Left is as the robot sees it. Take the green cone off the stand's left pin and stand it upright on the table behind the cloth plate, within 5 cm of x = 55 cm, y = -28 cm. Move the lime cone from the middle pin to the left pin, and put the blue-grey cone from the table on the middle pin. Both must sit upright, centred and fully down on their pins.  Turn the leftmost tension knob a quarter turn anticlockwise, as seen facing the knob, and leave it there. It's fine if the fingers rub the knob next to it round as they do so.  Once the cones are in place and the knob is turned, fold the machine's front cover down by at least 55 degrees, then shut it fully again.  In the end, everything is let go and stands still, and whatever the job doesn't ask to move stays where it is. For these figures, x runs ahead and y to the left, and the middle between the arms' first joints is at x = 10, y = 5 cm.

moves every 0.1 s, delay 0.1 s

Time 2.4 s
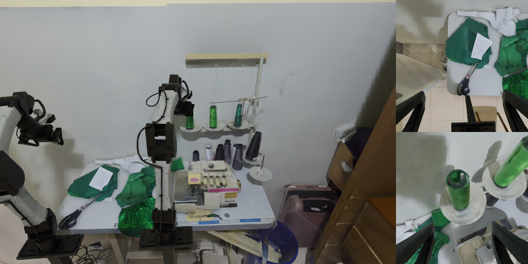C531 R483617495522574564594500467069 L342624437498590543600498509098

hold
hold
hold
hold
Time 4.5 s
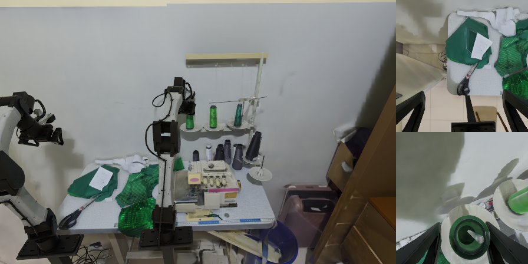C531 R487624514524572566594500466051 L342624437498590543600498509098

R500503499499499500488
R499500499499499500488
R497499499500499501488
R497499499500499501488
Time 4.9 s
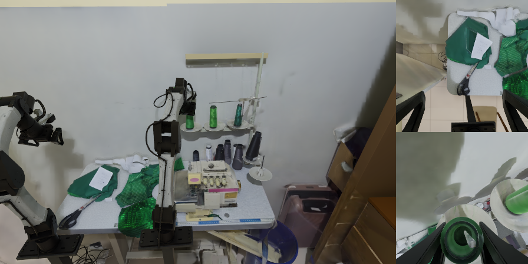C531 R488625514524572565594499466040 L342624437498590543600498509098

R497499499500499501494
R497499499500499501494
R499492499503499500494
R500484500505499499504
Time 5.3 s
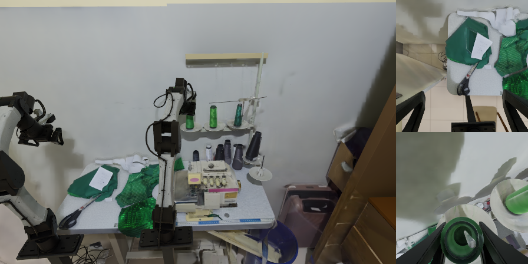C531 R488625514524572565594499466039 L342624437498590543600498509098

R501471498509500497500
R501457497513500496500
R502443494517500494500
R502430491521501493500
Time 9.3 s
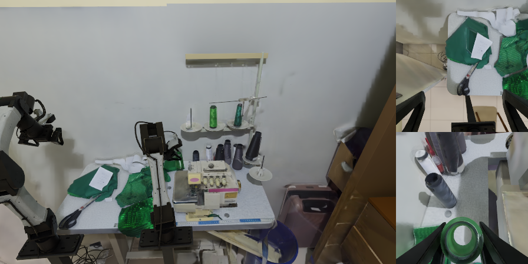C531 R475686492573566517513511401039 L342624437498590543600498509098

R518527494488510503500
R516521494488508502500
R514514493490505500500
R513510493491504499500
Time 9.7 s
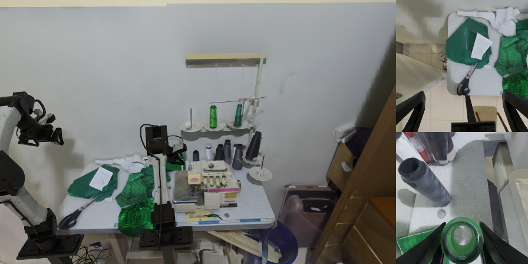C531 R478695495569572507504506400039 L342624437498590543600498509098

R512504490492503497500
R510501491493502496500
R509499489494501495500
R509499489494501494500
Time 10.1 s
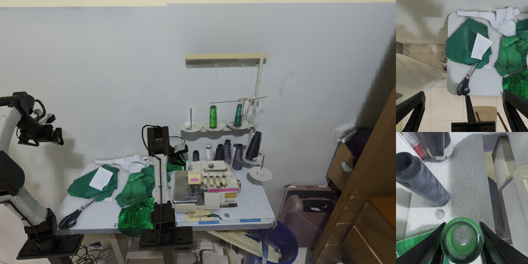C531 R478696495567574505503504400039 L342624437498590543600498509098

R509499489494501494500
R509499489494501494500
R509499491495501494500
R508498493496500494500
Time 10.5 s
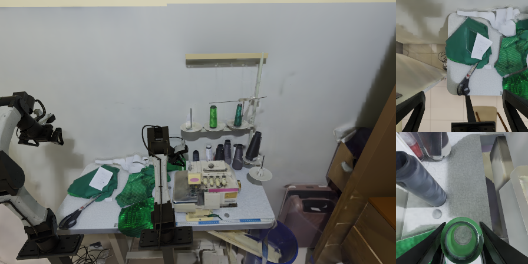C531 R479696493567574503502502400039 L342624437498590543600498509098

R507497497498500495500
R504496499499500497500
R502497501
hold
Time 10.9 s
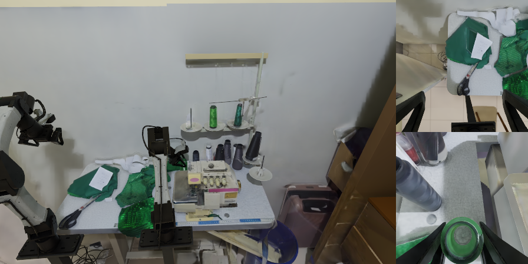C531 R481696492571571501502498400039 L342624437498590543600498509098

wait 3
R500504500
R500507501501500501500
R500509501
R500510500
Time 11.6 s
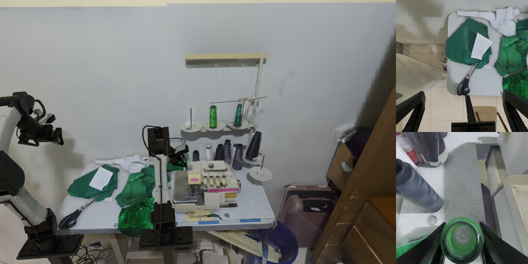C531 R481696492571570501502499400039 L342624437498590543600498509098

R500512499
R499513498
R499511499
R499508499
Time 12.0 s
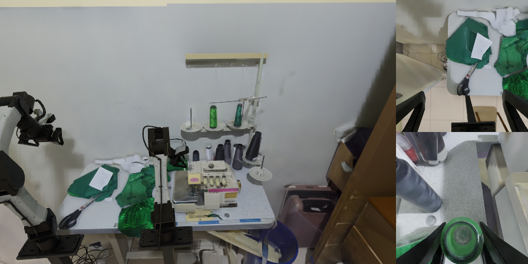C531 R481698492571570501502499400039 L342624437498590543600498509098

R499506500500500500515
R499505500500500500515
R499505500500500500510
R499505500
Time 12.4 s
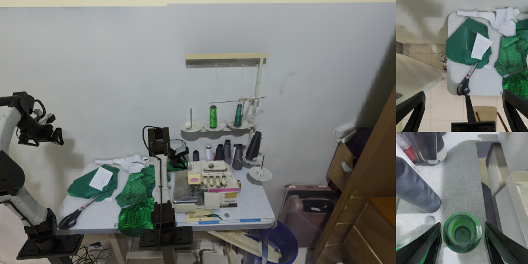C531 R481699492571570500502499400053 L342624437498590543600498509098

R498503500
R498503500
R496497498499500501500
R493492495
R489484496
R487476499499499500500
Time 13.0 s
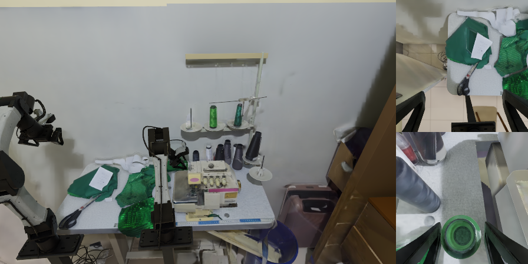C531 R481699491571570500501499400053 L342624437498590543600498509098

R485467501501495499500
R484463502502490497500
R487452495502485495500
R489436495504481494500
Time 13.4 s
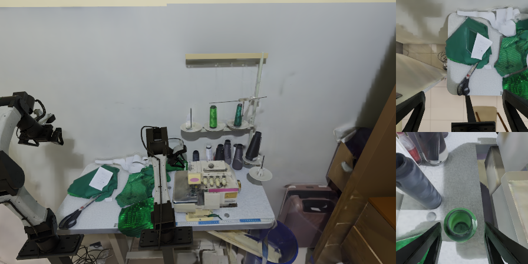C531 R478695491573569502505497400053 L342624437498590543600498509098

R494419494505475495500
R497410494505471495500
R505407491503468495500
R509407491502466495500
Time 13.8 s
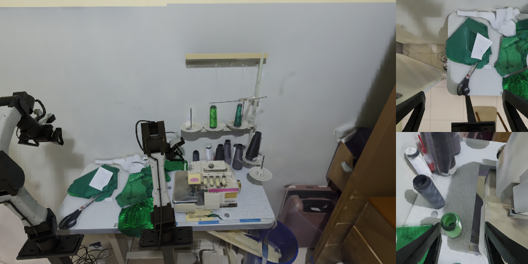C531 R477675485573566518527497404053 L342624437498590543600498509098

R516412496501467495509
R520417501501468496509
R526428512500470498505
R527437519500471499500
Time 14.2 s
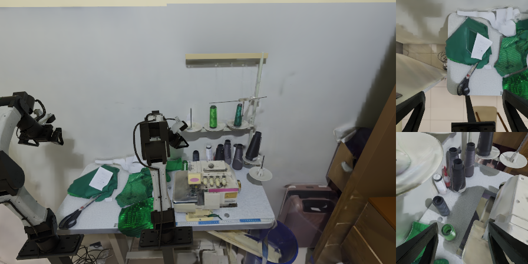C531 R484649482568562539552496415061 L342624437498590543600498509098

R528444530500472500500
R529441540503473501500
R528440544506476501500
R527447545506478501500
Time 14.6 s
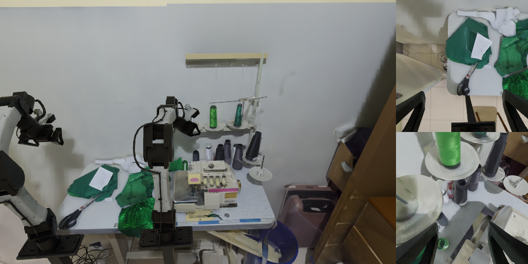C531 R497634487560564548566494425061 L342624437498590543600498509098

R521462542504480501500
R518469538503482501500
R513472530503485501500
R510471526504487501500
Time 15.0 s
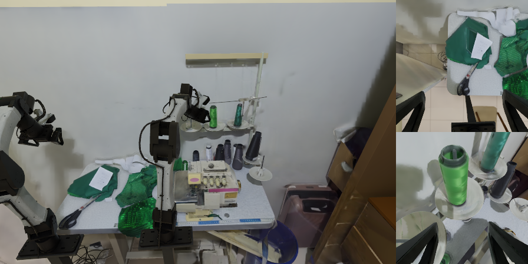C531 R509623499554563556574496433061 L342624437498590543600498509098

R507473520505489501500
R505475517506491500500
R500481511505493500500
R496484509504494500500
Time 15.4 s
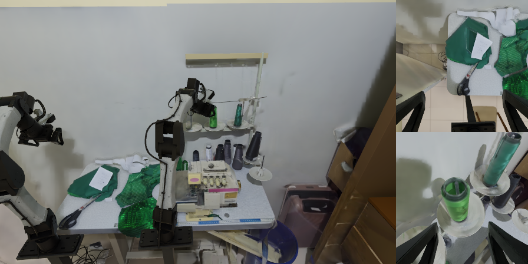C531 R514619504551562560577497437061 L342624437498590543600498509098

R494486507504494501500
R494486507505494501500
R494486506505495501500
R494486506505495500500
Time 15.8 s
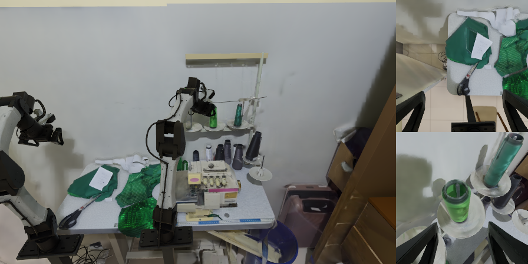C531 R514619505549563560579497438061 L342624437498590543600498509098

R496486505505496500500
R497488504505497500500
R498489503504498499500
R500490502504500499500
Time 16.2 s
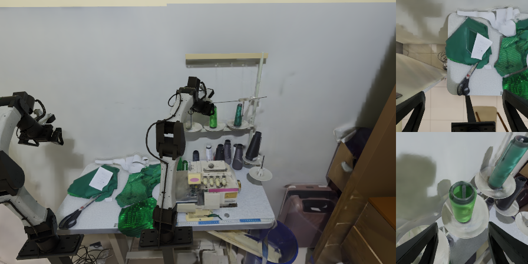C531 R512618506547562563581499441061 L342624437498590543600498509098

R501491500503500499500
R501492499
R500494498
R500494498
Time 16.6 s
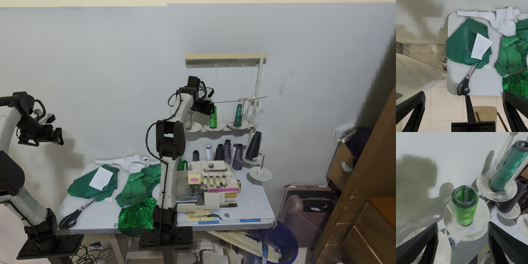C531 R512617507547561564581499441061 L342624437498590543600498509098

R500495498
R500495497
R500496497
R500497498
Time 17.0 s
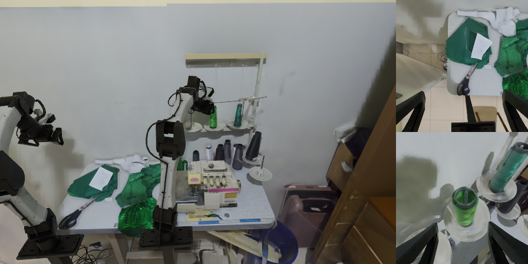C531 R512616506547560565581500441061 L342624437498590543600498509098

R500499498
hold
R501502499
R500502499
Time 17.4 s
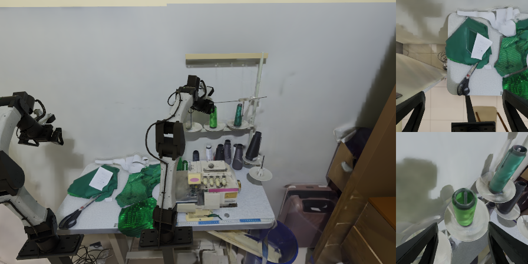C531 R512615506547560565581500441061 L342624437498590543600498509098

R500502500
R500502500
R500502500
R500502500
R500502500
R500502499
R503505504
R506508509
R512515516
R518524524498500501500
R520533529497499502500
R518538531496498502500
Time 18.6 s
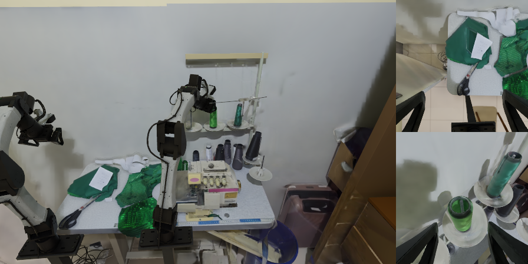C531 R516614508549558565580501440061 L342624437498590543600498509098

R512533525496498502500
R508523521498498501500
R504515516
R502513511
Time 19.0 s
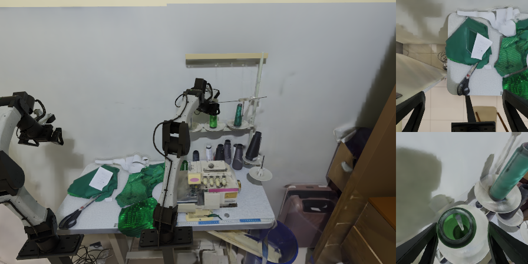C531 R520621513548560563580500439061 L342624437498590543600498509098

R501515510499498501494
R501516510498498501494
R501516510498498501488
R501516510498498501488
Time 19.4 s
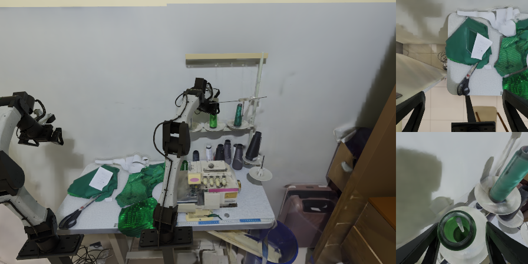C531 R521620514548560564580500440054 L342624437498590543600498509098

R501515509498498501488
R501510506499499501488
R500502503500499500488
R500498500501500500488
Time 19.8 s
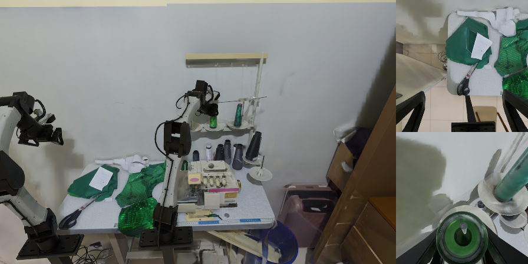C531 R521625516547562563581499441040 L342624437498590543600498509098

R500498500501500500494
R500499500501500500494
R500491501503500498494
R501484501505501496504
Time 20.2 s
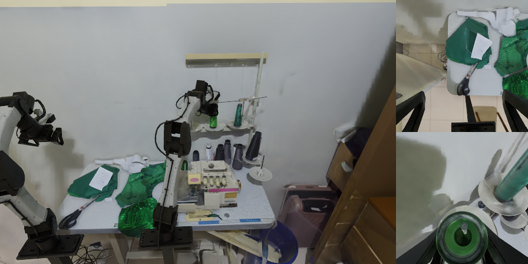C531 R521624516546562564581500441040 L342624437498590543600498509098

R500473498507501494500
R499462495509501492500
R496449490511501491500
R494434485514502489500
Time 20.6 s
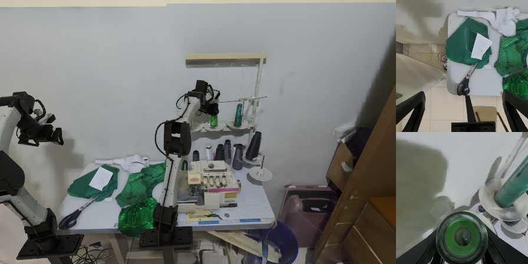C531 R522623518548558566581499442040 L342624437498590543600498509098

R492423481517502488500
R489420479517502488500
R486425480516501489500
R486432481515501490500
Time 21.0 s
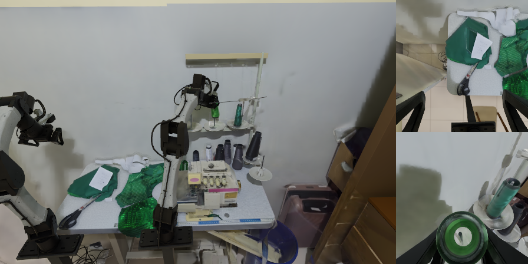C531 R521607514553545572581499441040 L342624437498590543600498509098

R488441483513501491500
R489446483512501491500
R489453484510500493500
R488459485509500494500
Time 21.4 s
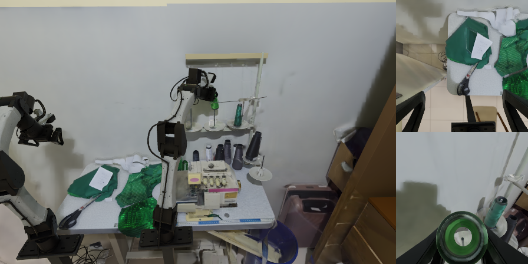C531 R519595512556535576581499441040 L342624437498590543600498509098

R485466485506498496500
R482470484505497498500
R476474483503495499500
R471476481501494500500
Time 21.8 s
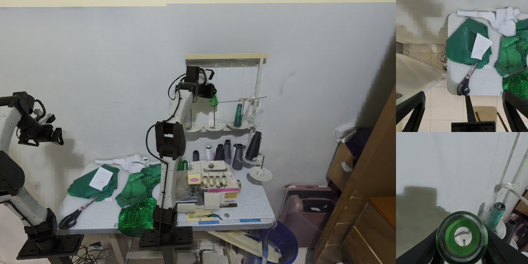C531 R516590511555531577582498442040 L342624437498590543600498509098

R464480481499491501500
R459483481497489502500
R455484483497488503500
R452483484498487503500
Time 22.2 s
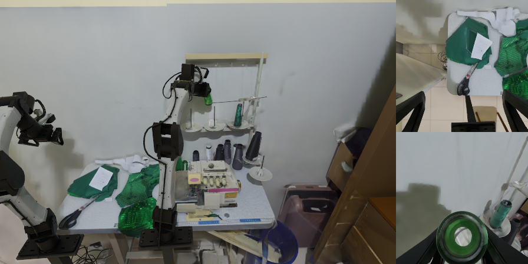C531 R508589510549534580586498449040 L342624437498590543600498509098

R455484486499488503500
R459486487499489502500
R465488488500491502500
R468490489500492502500
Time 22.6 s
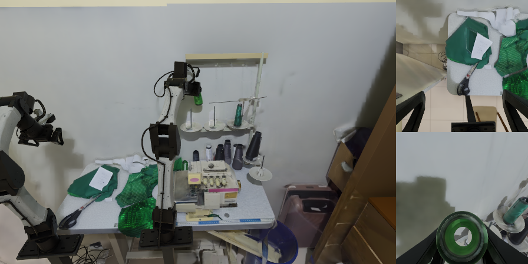C531 R495589510537538584592499460040 L342624437498590543600498509098

R473492489500493501500
R477493488500495501500
R484491487501497501500
R489490487
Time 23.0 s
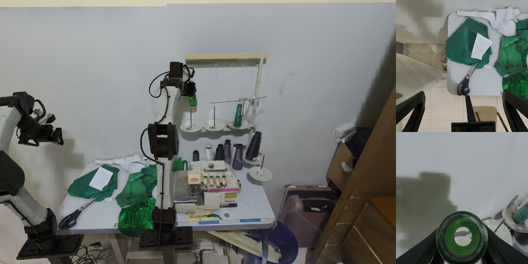C531 R490590511533540586594499465040 L342624437498590543600498509098

R492488487
R493487487
R493486487
R493486487
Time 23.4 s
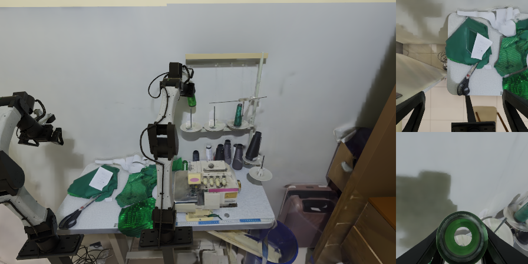C531 R489591511532541586594498465040 L342624437498590543600498509098

R494487488
R496491492
R499499497
R500506502
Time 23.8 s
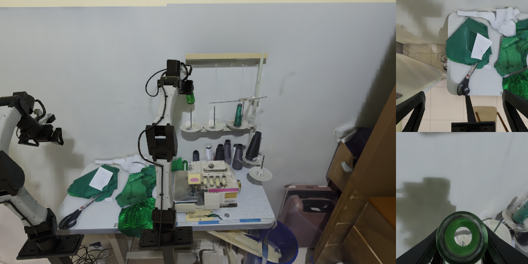C531 R487585507531537588594500466040 L342624437498590543600498509098

R500509504
R500508504
R500507504
R500505504
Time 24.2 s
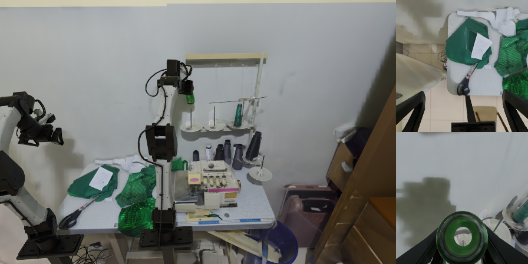C531 R487586507531538587594500466040 L342624437498590543600498509098

R500505504
R500505504
R500504504
R500502503
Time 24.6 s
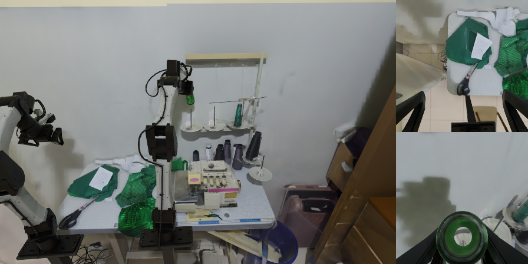C531 R487587507531538587594500466040 L342624437498590543600498509098

hold
hold
R500496499
R500495498
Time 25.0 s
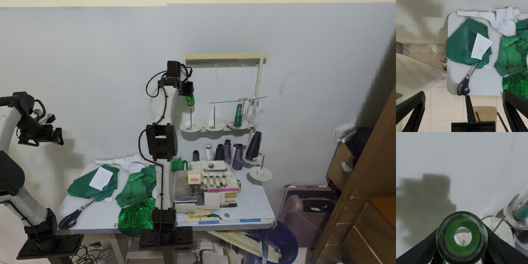C531 R487588508531540586594500466040 L342624437498590543600498509098

R500495498
R500495498
R500496498
R500496498
R500497499
R500497499
R501504499498499501500
R501510499496499502500
R502520500493499503500
R504529503491500503500
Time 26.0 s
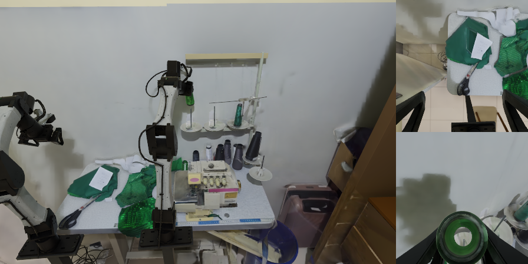C531 R487589507530541586594500467040 L342624437498590543600498509098

R505539506488500504500
R506548510486500505500
R507556513484501505500
R508557514484501505500
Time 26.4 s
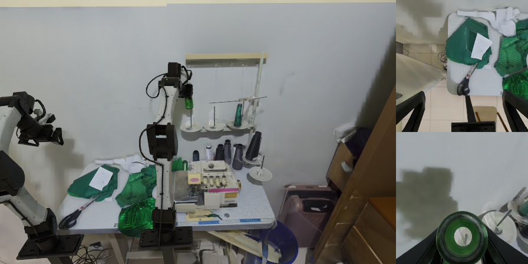C531 R486595509528547584595501468040 L342624437498590543600498509098

R508550512488501504500
R508543510491501504500
R507538506494502502500
R507533506498502501500
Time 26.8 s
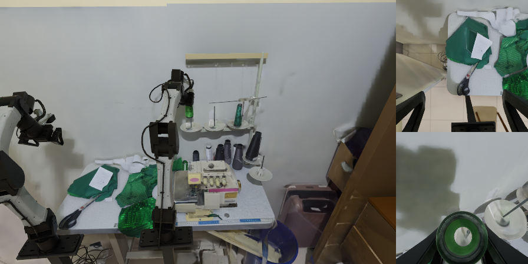C531 R487608512526558577595500468040 L342624437498590543600498509098

R506529503499502501500
R506517499
R504501496504501501500
R503493495505501500500
